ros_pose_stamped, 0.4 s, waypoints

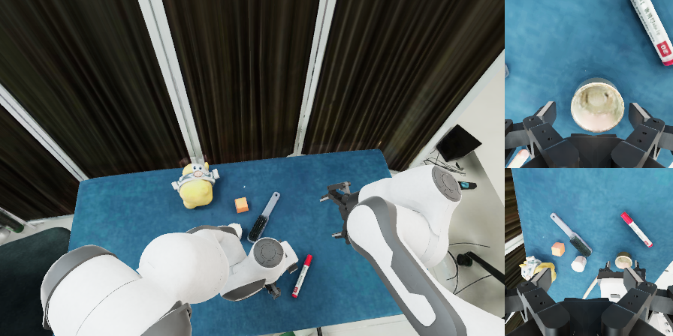R 356 -217 305, 18 41 -90, -93 -22 -29, 85. L 269 -44 36, 2 1 -100, -89 -45 -2, 85. Camera 66 -2 1110, 49 -3 -87, -7 -100 -1
right_pose: {position: {x: 0.3562, y: -0.2166, z: 0.3049}, orientation: {x: -0.779, y: 0.585, z: 0.051, w: 0.222}}
right_gripper: {position: 0.0849}
left_pose: {position: {x: 0.2688, y: -0.0441, z: 0.0355}, orientation: {x: -0.851, y: 0.526, z: -0.008, w: 0.009}}
left_gripper: {position: 0.0849}

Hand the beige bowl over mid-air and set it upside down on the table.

right_pose: {position: {x: 0.3560, y: -0.2165, z: 0.3049}, orientation: {x: -0.778, y: 0.585, z: 0.051, w: 0.222}}
left_pose: {position: {x: 0.2648, y: -0.0486, z: 0.0241}, orientation: {x: -0.851, y: 0.526, z: 0.001, w: -0.002}}
left_gripper: {position: 0.0846}
